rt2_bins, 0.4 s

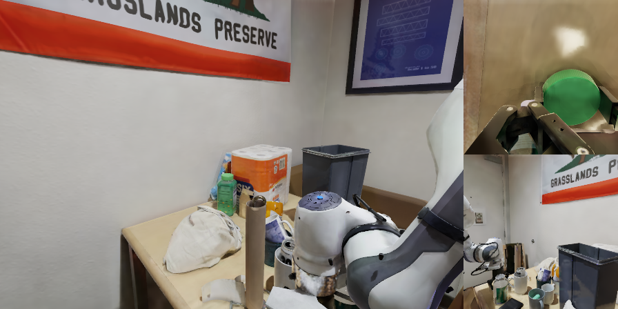R 472 219 12, 2 -11 -99, 97 24 -1, 60. Camera 278 613 511, 76 -62 -21, -63 -77 1

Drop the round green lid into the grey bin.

0 127 128 135 128 128 128 197
